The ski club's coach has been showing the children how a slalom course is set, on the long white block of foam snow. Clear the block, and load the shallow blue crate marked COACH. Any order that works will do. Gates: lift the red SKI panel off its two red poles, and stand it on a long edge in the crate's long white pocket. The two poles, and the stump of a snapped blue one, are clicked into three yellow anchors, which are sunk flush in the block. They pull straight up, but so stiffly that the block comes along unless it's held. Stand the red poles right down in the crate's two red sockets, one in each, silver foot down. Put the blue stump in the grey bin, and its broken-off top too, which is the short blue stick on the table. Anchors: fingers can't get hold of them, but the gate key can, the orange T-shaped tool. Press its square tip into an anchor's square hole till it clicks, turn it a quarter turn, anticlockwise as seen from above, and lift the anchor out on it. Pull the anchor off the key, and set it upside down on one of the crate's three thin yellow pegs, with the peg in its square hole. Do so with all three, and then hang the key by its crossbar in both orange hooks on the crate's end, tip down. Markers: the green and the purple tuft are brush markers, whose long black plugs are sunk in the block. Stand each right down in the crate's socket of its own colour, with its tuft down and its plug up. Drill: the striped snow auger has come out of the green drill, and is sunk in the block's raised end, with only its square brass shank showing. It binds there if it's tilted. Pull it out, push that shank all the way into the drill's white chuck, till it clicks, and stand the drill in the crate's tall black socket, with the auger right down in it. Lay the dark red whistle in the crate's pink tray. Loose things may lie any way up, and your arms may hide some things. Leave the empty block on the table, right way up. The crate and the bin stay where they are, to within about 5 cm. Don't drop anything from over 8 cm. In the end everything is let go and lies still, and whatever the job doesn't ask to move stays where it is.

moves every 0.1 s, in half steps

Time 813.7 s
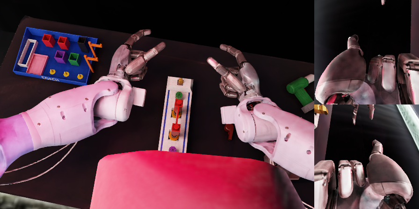C570 R538659340418499557455441433094e606616239 L497655350590494544468559574098e410615264

L502496498504504504500e498494502
L503484490515514510500e492480505
L504472479526526521500e483462510
L499470468535538530500e477446511
L489478455538546536500e473434507
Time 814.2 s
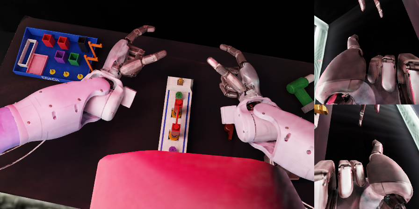C570 R538659340418499557455441433094e606616239 L498650344598505521479536591098e406607265

L472492445537548540500e468430501
L453506437531550545500e467428493
L437522434523546546500e466432488
L427528437516540540500e470440483
L428528445510534533500e474452483
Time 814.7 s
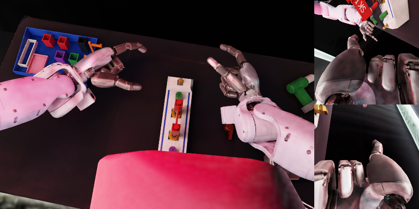C570 R538659340418499557455441433094e606616239 L483655327589542484512512599098e398590263

L441522458505524526500e480466484
L463512474504514516500e489480489
L485504490501506506500e495492494
hold
hold
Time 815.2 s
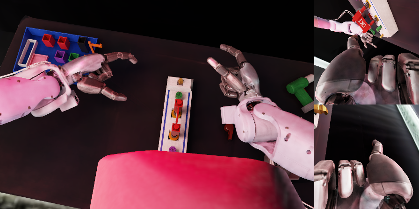C570 R538659340418499557455441433094e606616239 L477657322583551477520512597098e396585262

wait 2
L508500497502504502500e504498504
L531498491511514507500e516492516
L559496484522528514500e534484533
L580496473530542521500e551474545
L591496464539554526500e566464549
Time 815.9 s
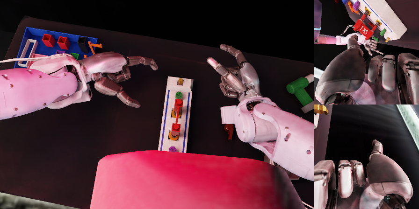C570 R538659340418499557455441433094e606616239 L490657317568566468543498590098e405581268

L592496458547562527500e580454550
L586500455551566529500e591444547
L575502454554570530500e599438538
L560504457556572530500e601436525
L542506463554572530500e602436513
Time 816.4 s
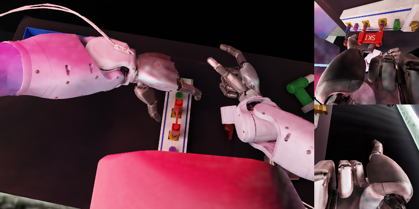C570 R538659340418499557455441433094e606616239 L509658306526594478590484540098e428566278

L527508473549568529500e597442504
L516506482543560526500e586450495
L507504489535550522500e571458490
L501502494524538518500e555470488
L502500496513522511500e531482493
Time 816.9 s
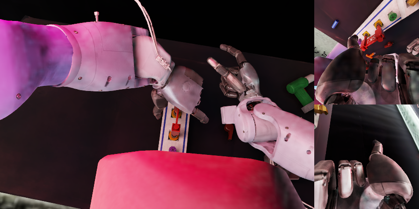C570 R538659340418499557455441433094e606616239 L511660302501600503600499492098e447555277

L502500498506508503500e512492497
hold
hold
hold
hold
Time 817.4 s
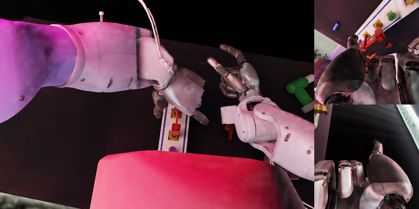C570 R538659340418499557455441433094e606616239 L512660302501600505599500490098e448555276

L500504500500500500460
L498508502500500500460
L498508502500500500460
L500508500500500500465
L500510500500500500479
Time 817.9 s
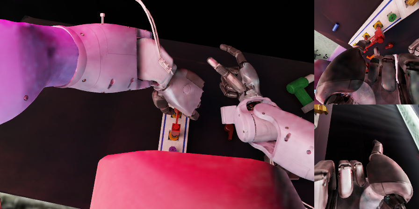C570 R538659340418499557455441433094e606616239 L511661302501600505599500490021e449556277

L500510502e491514507
L500516502e489518509
L498522500
L500518498500500502496
L500512500
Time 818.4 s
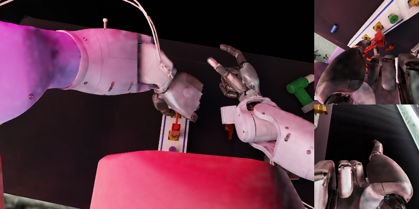C570 R538659340418499557455441433094e606616239 L511665302500600505599500489017e448559278

L500506500500500500483
L500502500500500500485
hold
hold
hold
L500480500
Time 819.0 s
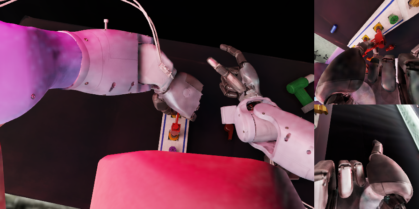C570 R538659340418499557455441433094e606616239 L511665302500600505599501489002e448559278

L500460500
L500446502
L498440500
L498438500e474468483
L500438502
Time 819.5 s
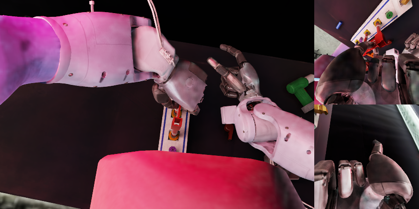C570 R538659340418499557455441433094e606616239 L511651302500600506599501489002e444551275

L500464502
L500490500
hold
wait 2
L496500504498492498500e494500501
L488504515493474495500e486498498
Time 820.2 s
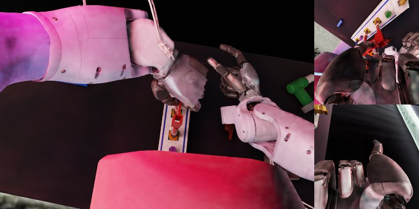C570 R538659340418499557455441433094e606616239 L511648303501600504600499495002e441549273

L473510531491448491500e473498495
L453514547489426489500e461496492
L428522560485410492500e453496489
L400530565483400496500e448498487
L375538558484394500500e448498483
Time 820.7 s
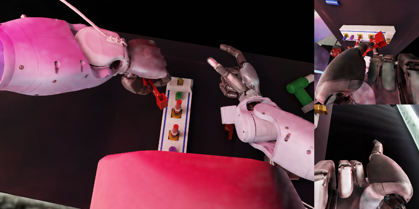C570 R538659340418499557455441433094e606616239 L492654317509600495573497568002e431549271

L358546543482396504500e448498483
L351548522483404508500e452502483
L363546503483416510500e460502484
L394536489485438510500e470502487
L436522489490464505500e483502492
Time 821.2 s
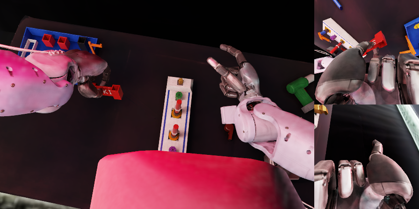C570 R538659340418499557455441433094e606616239 L459665320508599487508513599002e421549267

L475508495496486502500e494500497
L496502500
L500500500
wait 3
L493502507500496500500e500502502
L474510523500486502500e503508506
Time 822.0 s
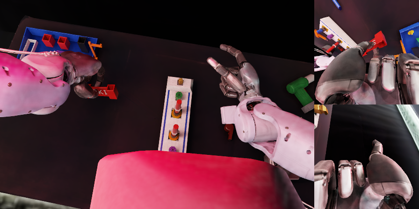C570 R538659340418499557455441433094e606616239 L456666321508599486501513599002e420550268

L450520544501474506500e505518513
L426528560503462510500e510526519
L403532571503452514500e515532525
L386532577505444513500e517540526
L375532576508438515500e517548528
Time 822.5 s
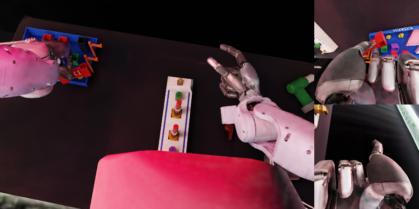C570 R538659340418499557455441433094e606616239 L431673340502600493457508590002e423558273

L369528572510436515500e519554528
L370524566509436513500e519558528
L377518557511438513500e519562524
L393512550515442510500e518564520
L410508542517446508500e520564516
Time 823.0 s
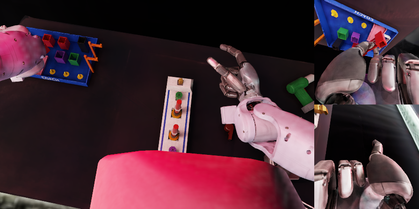C570 R538659340418499557455441433094e606616239 L398678356492600503414492551002e428573280

L427508536517450504500e520564514
L447508532516456500500e517562508
L465508526514464499500e513556505
L480508520512470497500e512548503
L492506515510478497500e510538501
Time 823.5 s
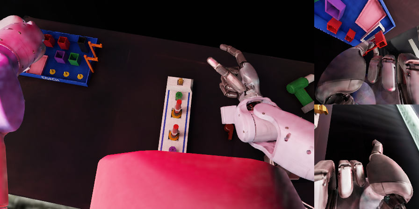C570 R538659340418499557455441433094e606616239 L387679363490599514402488516002e432588281

L497506512508486497500e506528499
L499504506504492498500e504518500
Le502508500
hold
hold
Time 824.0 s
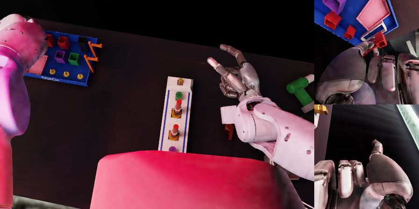C570 R538659340418499557455441433094e606616239 L387680365491598515401489510002e433591281

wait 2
L502504500496498500500
L502506500492496503500
L502508500494498503500
L500510500
L500508500
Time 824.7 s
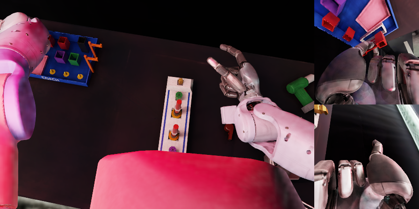C570 R538659340418499557455441433094e606616239 L387681365489599512401488509002e434595281

L500508500
L500508500
L500508500e512514501
L500508500e514514500
L502508502
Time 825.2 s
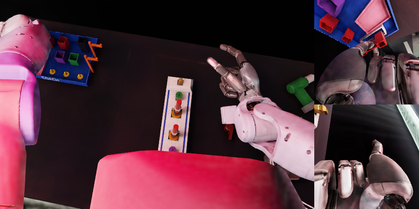C570 R538659340418499557455441433094e606616239 L387683365489599512401488509002e435599281

L500508500
L500508500
L500508500
L500508498
L500508498
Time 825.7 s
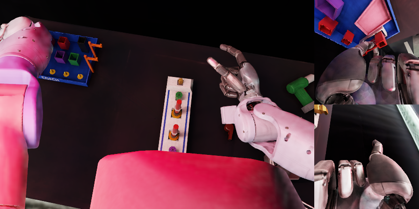C570 R538659340418499557455441433094e606616239 L387685365489599512401488510002e435602280

L498506500
L498506500
L500508500
L500508500
L498508498
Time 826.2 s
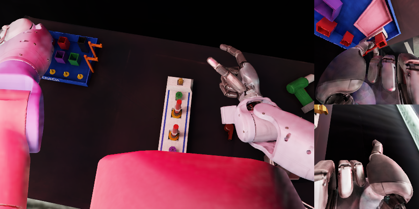C570 R538659340418499557455441433094e606616239 L387687365489599512401488509002e434605279

L498508498
L500506500
hold
hold
hold
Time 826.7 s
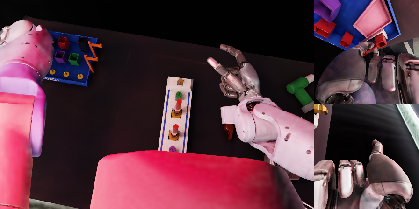C570 R538659340418499557455441433094e606616239 L387688365489599512401488509002e435607278

hold
hold
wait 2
L500502500
L500502500500500500514
L500502500500500500510
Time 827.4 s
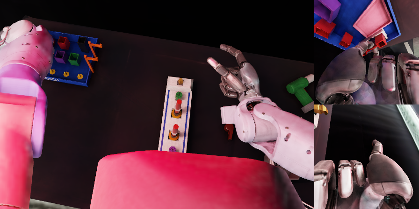C570 R538659340418499557455441433094e606616239 L387688365489599512401488509006e435607278

L500500500500500500505
hold
hold
hold
L500480500
L500462500
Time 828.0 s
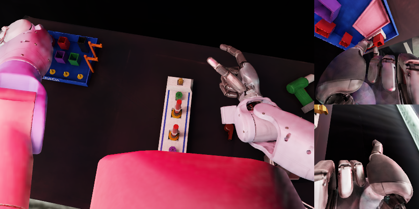C570 R538659340418499557455441433094e606616239 L387686364489599511401488509009e437602280

L503450506
L500454502
L533448488500500500525
L568442475500500500525e579402510
L549462489502502500513e559444504
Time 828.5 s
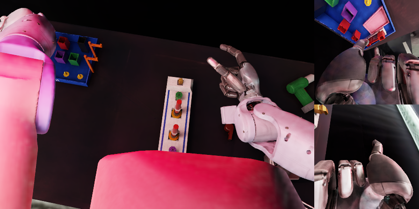C570 R538659340418499557455441433094e606616239 L395674361490599511401489509031e446584283

L512486501
hold
hold
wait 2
L498498498e498496500
L495494488498502500500e494482499
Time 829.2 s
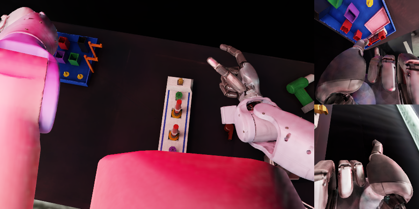C570 R538659340418499557455441433094e606616239 L395672361489599511401488510032e448581283

L493490477494506499500e486464498
L503488470491512495500e477446494
L522488463491520491500e473432489
L550486460490528485500e468422483
L584484459492536481500e465418476
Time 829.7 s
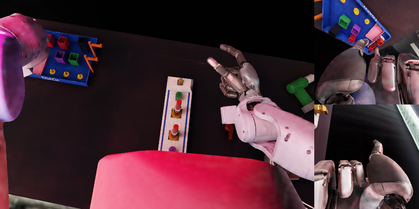C570 R538659340418499557455441433094e606616239 L403670351499600503404498529032e441565280

L615476462495544476500e462418468
L643466465499552474500e462422462
L661454463503558474500e463428458
L667442460505560475500e465436455
L659436459508556477500e467446457
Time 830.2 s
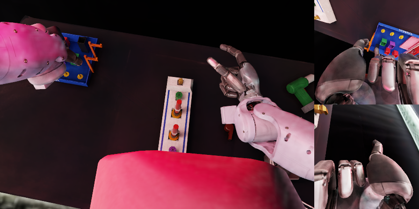C570 R538659340418499557455441433094e606616239 L443659340522598498433516573032e432547270

L636438459510548481500e472458461
L603448465511538487500e479470470
L560466477507524491500e488482481
L523486491502508496500e495492492
L506496497
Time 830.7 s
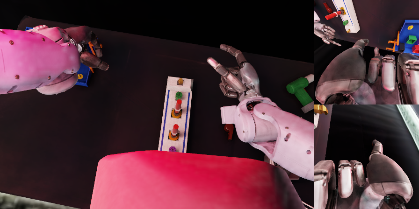C570 R538659340418499557455441433094e606616239 L461650334530595497453517587032e428541265

hold
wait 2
L512506495500506498500e496504502
L540518482499518492500e489518511
L577532464499534486500e480534518
L605538445498548478500e473548525
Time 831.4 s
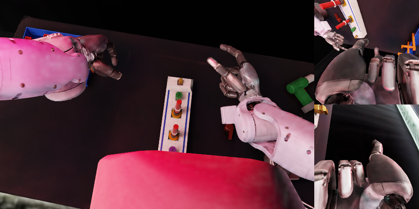C570 R538659340418499557455441433094e606616239 L473654328536593490472521594032e425546267

L619532427499556470500e465560526
L621522413500560466500e460568522
L615506407504562463500e458574519
L599492407508558461500e457574511
L577482411510552463500e458570504
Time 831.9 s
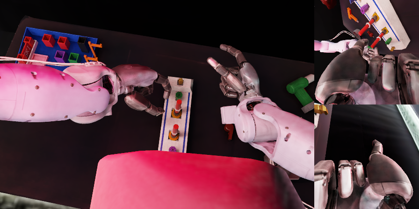C570 R538659340418499557455441433094e606616239 L503656305553579468533515593032e415563272

L556478424511544467500e462564498
L538478438511536473500e469552495
L521484455510526481500e477538494
L509490475507514487500e485522496
L503496492502506496500e494510499
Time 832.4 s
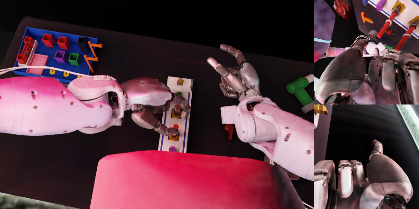C570 R538659340418499557455441433094e606616239 L510652292558571460557500582032e408574271

hold
hold
hold
hold
L500510498
L500520498
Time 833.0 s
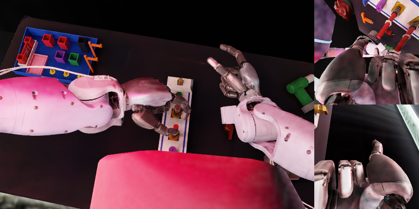C570 R538659340418499557455441433094e606616239 L510653292558571460557500582032e408575271

L500522500
L500520500
L500518498
L500514498
L500512500502500498500
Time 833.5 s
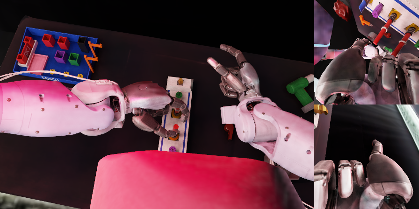C570 R538659340418499557455441433094e606616239 L510658292558571460557500582032e410578272

L502512500
L502512498
L500510498
L500510500
L500508500
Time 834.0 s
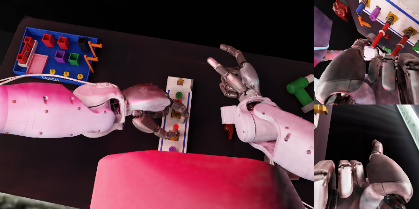C570 R538659340418499557455441433094e606616239 L510661292558571461557499582032e411580273

L502506500
L502506500
L500508500
L500508500
L500506498
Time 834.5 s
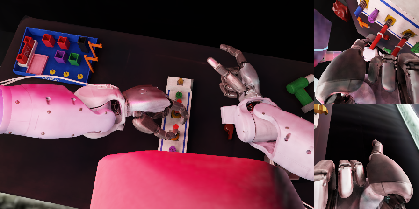C570 R538659340418499557455441433094e606616239 L510663292558571461557499582032e411581274

L502506498
L502506500
L500506500500500500492
L500508500500500500492e496512498
L502506500e496512498
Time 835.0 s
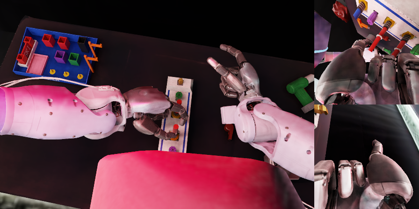C570 R538659340418499557455441433094e606616239 L510665292558571461557499582026e411583274

L500504500500500500475
L500500500500500500475
L500500500500500500492
L500500500500500500492
L500500500500500500492
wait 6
R497500494502496498500e502496500
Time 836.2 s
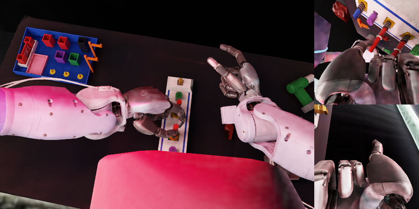C570 R537659340417499556455442433094e606615239 L510665292558571461557499582011e411583274

R487496473505488489500e510488495
R476494448512478481500e521476490
R474498422515470474500e527466485
R471502399515462470500e534458478
R473506378515458470500e535456470
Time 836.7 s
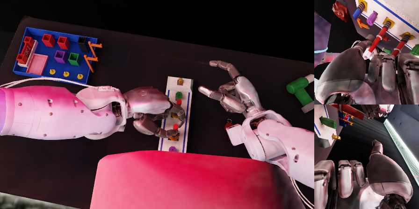C570 R530658320406513532465460415094e612608235 L510665292558571461557499582011e411583274

R477508364515456472500e534456464
R483508357514456476500e534456462
R487504359512460481500e530460461
R488498371511466487500e526466459
R490496390507472491500e518474464
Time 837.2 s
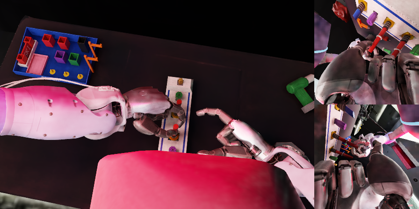C570 R525659283404529499493475404094e620598225 L510665292558571461557499582011e411583274

R493494416506480495500e513482472
R495494450502488498500e508490483
R498498482e503496494
hold
hold
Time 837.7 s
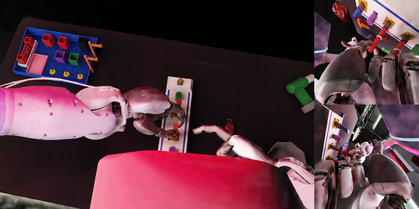C570 R524659274405531492500476403094e621596222 L510665292558571461557499582011e411583274

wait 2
R494500499502496498500e498502504
R479504492508484495500e495508513
R462510484513472489500e488514523
R453518479518464484500e483520532
R450524481522458480500e480524536
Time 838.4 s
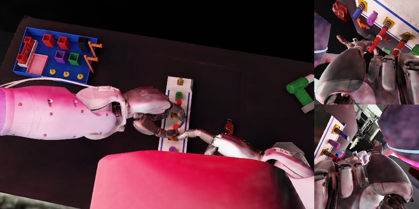C570 R516661271413542475521486403094e619599227 L510665292558571461557499582011e411583274

R450528485524458477500e476528537
R457530493526464477500e475528533
R466528500524472479500e477526529
R474522503518478484500e482522520
R484514504511488489500e487514511
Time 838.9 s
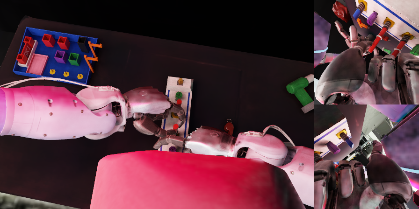C570 R506668270431563464546499411094e614605234 L510665292558571461557499582011e411583274

R494506503506496495500e494506505
hold
hold
hold
hold
R498504500500500500460
